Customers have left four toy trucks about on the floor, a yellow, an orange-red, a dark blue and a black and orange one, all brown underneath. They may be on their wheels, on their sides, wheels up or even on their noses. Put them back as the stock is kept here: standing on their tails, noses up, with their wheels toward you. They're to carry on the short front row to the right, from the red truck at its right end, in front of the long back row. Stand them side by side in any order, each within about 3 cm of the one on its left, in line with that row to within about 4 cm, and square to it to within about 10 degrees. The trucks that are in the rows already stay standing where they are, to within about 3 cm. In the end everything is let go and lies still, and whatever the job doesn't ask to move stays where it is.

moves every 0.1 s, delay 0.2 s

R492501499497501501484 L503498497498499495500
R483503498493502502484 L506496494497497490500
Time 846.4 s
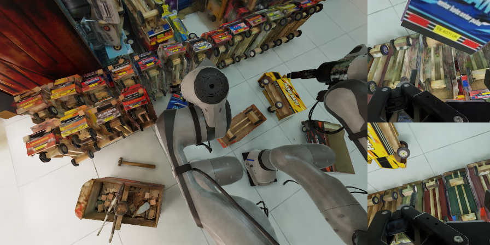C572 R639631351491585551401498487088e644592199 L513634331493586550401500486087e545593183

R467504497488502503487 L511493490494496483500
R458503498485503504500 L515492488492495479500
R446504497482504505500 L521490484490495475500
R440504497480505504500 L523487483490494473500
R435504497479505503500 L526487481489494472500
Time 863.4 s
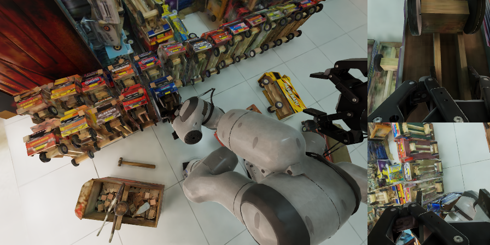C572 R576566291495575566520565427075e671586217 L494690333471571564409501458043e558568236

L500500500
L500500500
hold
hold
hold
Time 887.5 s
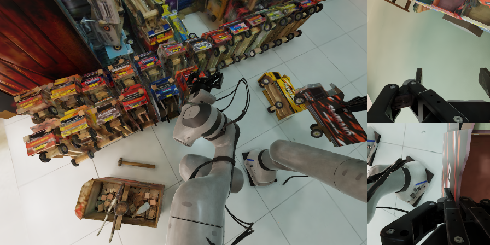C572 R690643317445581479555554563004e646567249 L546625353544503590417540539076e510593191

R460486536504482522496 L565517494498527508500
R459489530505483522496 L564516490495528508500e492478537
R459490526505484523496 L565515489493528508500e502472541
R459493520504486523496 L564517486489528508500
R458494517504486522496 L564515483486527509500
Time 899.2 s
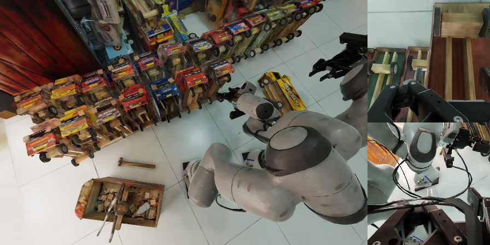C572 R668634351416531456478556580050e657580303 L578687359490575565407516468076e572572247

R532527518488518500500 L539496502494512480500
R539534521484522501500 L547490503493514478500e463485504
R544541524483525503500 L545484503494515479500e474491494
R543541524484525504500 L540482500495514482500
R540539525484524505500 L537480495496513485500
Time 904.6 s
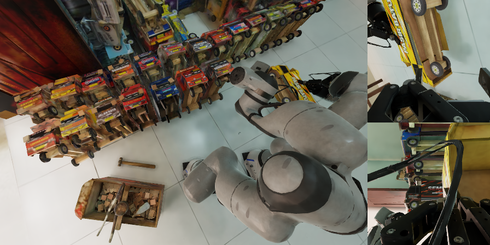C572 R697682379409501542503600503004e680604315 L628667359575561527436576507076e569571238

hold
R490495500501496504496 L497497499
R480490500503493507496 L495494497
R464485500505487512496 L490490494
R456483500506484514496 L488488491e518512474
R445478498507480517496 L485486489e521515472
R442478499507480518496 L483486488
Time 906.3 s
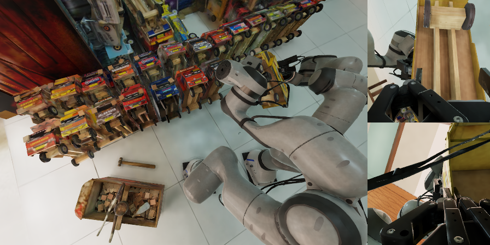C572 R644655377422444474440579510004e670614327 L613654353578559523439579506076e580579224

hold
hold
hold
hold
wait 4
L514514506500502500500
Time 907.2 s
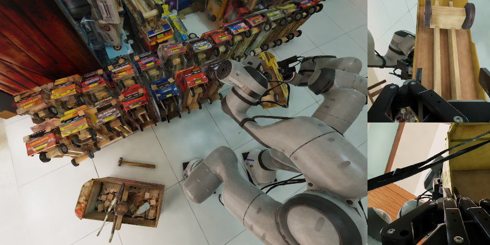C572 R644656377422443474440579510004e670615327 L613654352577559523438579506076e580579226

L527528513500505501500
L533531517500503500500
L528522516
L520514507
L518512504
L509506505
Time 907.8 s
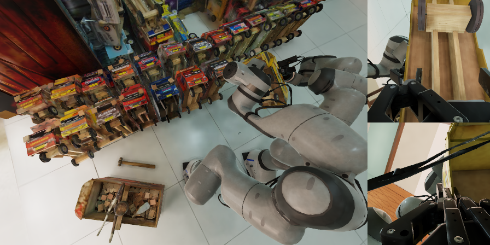C572 R644656377422443474440579510004e670615327 L626666356578560520438578508076e579576235

L505504505
L503502503500500499460
L503501502500500500460
L502500502501500500460
L501499502501500500460
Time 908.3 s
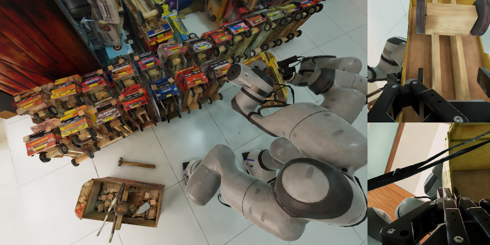C572 R644656377422443474440579510004e670615327 L628668357578560520438578508063e579576237

L501500501500500499460
L501500501500500499460
L501500501500500499460
L501500501500500500460
hold
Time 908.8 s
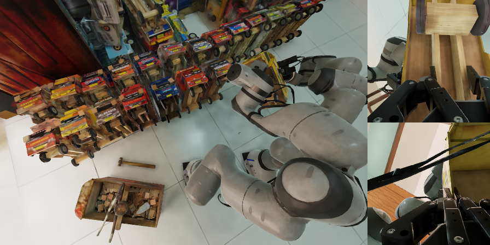C572 R644656377422444474440579510004e670615327 L628668358578560520438578508043e578575238

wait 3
Le487492505
Le475486510
Le465482514
Le465484514
Le467487513
Le466489514
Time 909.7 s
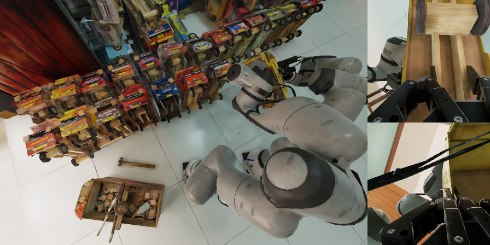C572 R644656377422444474440579510004e670615327 L629668358578560520438578508043e569571242

hold
hold
hold
hold
hold
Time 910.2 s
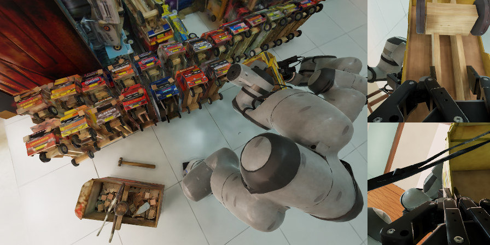C572 R644656377422444474440579510004e670615327 L629668358578560520438578508043e560568246

hold
R500499500499500500540
R500499500499500500540
R500499500500500500540
R499501501500500499540 Le509503495
R510510505500501499532 Le513504493
R521517508500500499524
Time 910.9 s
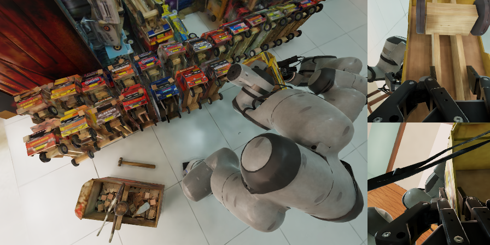C572 R645656377422443474439579510026e672617328 L629668358578560520438578508043e560568246

R536526512500500500515
R541529514500500501506
R525518510 L497500500496500500490e510503499
R508505504 L495500499492501502490e510503501
R496496501 L490501499486502505490
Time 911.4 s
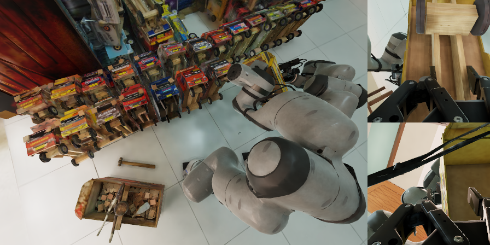C572 R659667382422443475439579510050e677628328 L629668358578560519438578506043e562568246

R496498501 L488502500482501507490
R501503499 L485503500479502510490
R502503499 L484503501479502513490
L486502502483502516490
L488502504487502517490
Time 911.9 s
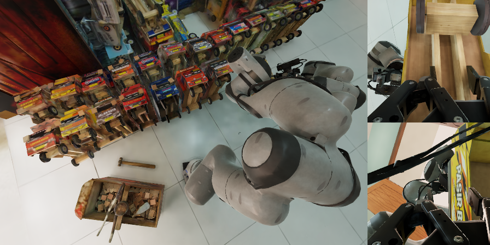C572 R658666382422443475439579510050e678631328 L622669357568573497427567484043e561568252

L489505504493500521490
L489504508499499524490
L491506511508496527490
L495508510514495529490
L494508513520492525490
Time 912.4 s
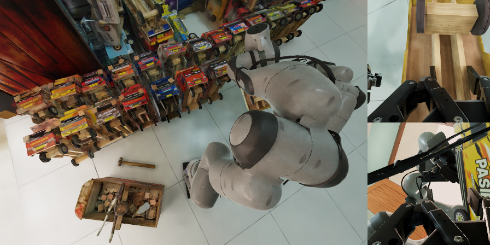C572 R658666382422443474440579510050e678631328 L615671361536593492408534479043e562570255

L491509513521491523490e550524458
L489512515524491520490
L491512516525490519490
L487517517526489517490
L484522518526488517490
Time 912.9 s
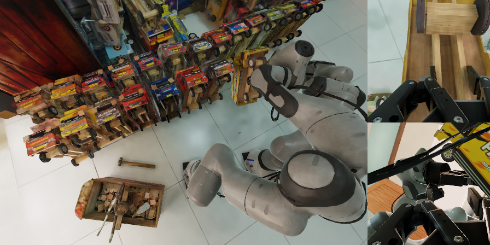C572 R658666382422443474440579510050e678631328 L613673369497594535404507472043e588584236

L476526520521489514490
Re500500500 L483519513510494508490e524532498
Re500500500 L490508507e503501508
Re500500500 L497497502e491484509
L484511508506495504490
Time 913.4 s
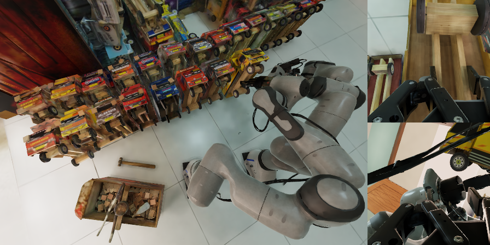C572 R658666382422443474440579510050e678631328 L608682375476578558408500461043e606604226

Re500500500 L483516508507495505490e513518502
Re500500500 L488514506505497505490e509513503
L492508503500498501490
Re500500500 L489503504e497492509
Re500500500 L488507503e500497508
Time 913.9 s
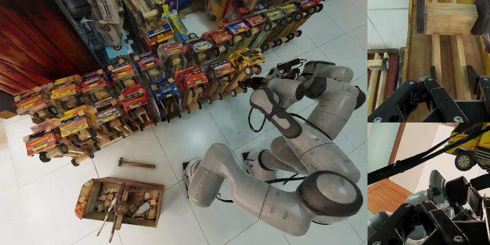C572 R658666382422443474440579510050e678631328 L606684377472574561409500458043e606604228

L490511503501498503490
L490509502
L489507503
L495503502
L496503501
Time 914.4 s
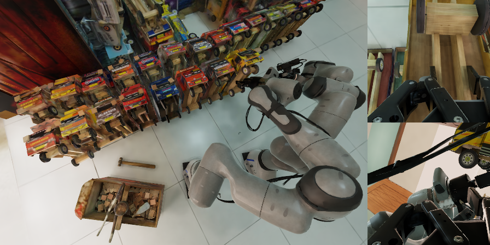C572 R658666382422443474440579510050e678631328 L602686379469573561410498456043e606603231

L496503501
L497502501
hold
hold
hold
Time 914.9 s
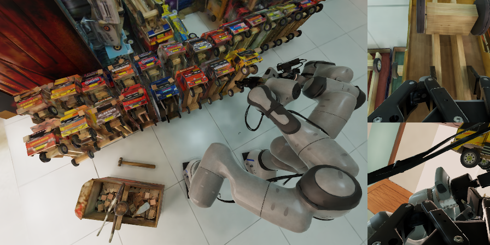C572 R658666382422443474440579510050e678631328 L601687379468573561411497455043e605602232

Le493487506
Le485476512
Le478466517
Le477468518
Le478472517
L503501498e479476514
L502501499
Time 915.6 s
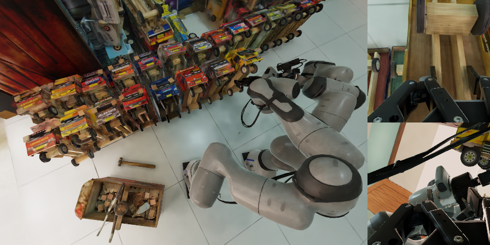C572 R658666382422443474440579510050e678631328 L601687379466572561410495456043e600593237

hold
hold
L502500498
hold
hold
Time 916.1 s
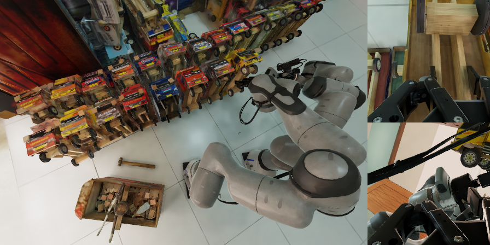C572 R658666382422443474440579510050e678631328 L601687379468572561411498455043e597590240

hold
hold
hold
hold
L498502502
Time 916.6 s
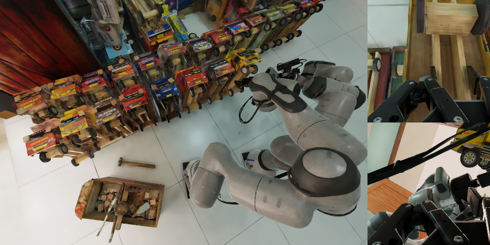C572 R658666382422443474440579510050e678631328 L601687379467572561411497455043e596588240

L496503504
L494504505
L495504505
L496503503
L496503504
L495503505
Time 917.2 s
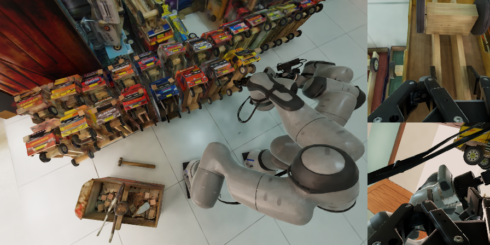C572 R658666382422443474440579510050e678631328 L599688381467573561411497455043e596589242

L495504505
L495504505
L496503504
L497505503
L499507501
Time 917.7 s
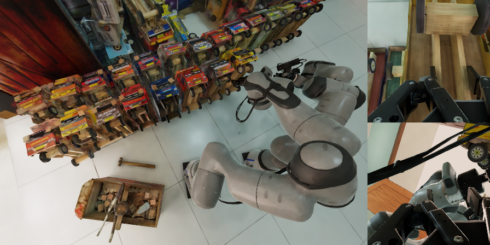C572 R658666382422443474440579510050e678631328 L596690383468573561411497455043e597589245

L500506500
L500505501
L499506501
L499505501
L500500500
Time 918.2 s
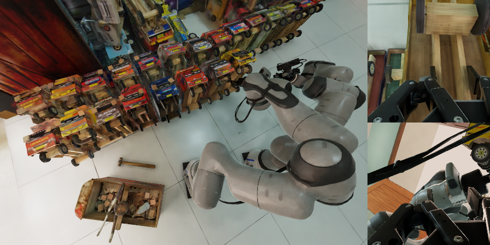C572 R658666382422443474440579510050e678631328 L596692383468572561410497456043e597590246

L500500500
hold
hold
hold
hold
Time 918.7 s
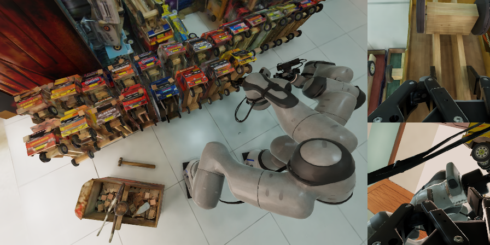C572 R658666382422443474440579510050e678631328 L597692383468572561411497455043e598590246

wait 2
L500500500500501500532
L500500499500501500532
L500500500500500500532
L499501498500500500525
L503493493500500500516
L507486487500500500507
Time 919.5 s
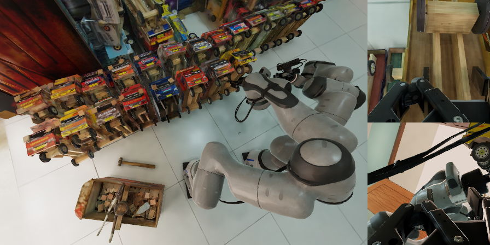C572 R658666382422443474440579510050e678631328 L597692383468572561410497456068e597590244

L510478479
L510475477
L509466476
L509459476
L508460478
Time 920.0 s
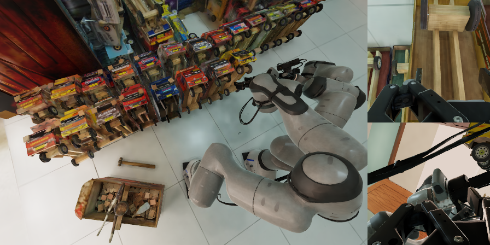C572 R658666382422443474440579510050e678631328 L602681375468572561410498456076e592586235

L506467481
L503478488
L502483491
L500491496
L500496499
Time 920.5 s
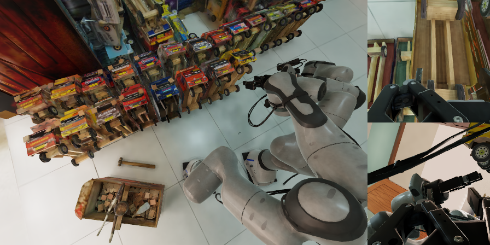C572 R658666382422443474440579510050e678631328 L605666366468573561410498456076e585582224

hold
hold
hold
hold
hold
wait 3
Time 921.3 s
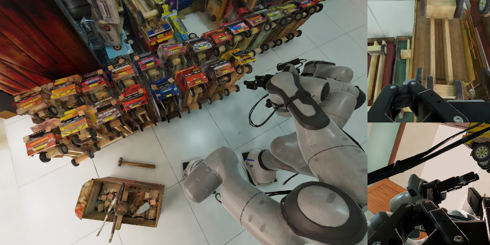C572 R658666382422443474440579510050e678631328 L605665366468572561410497456076e584582222

hold
hold
hold
hold
hold
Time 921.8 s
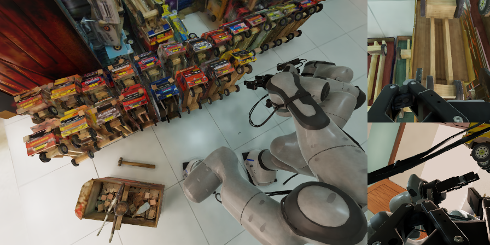C572 R658666382422443474440579510050e678631328 L605665366468572561410497456076e584582222

hold
hold
hold
hold
hold
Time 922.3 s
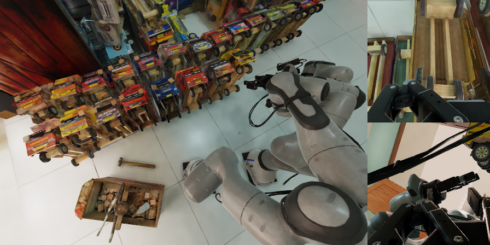C572 R658666382422443474440579510050e678631328 L605665366468572561410497456076e584582222

done
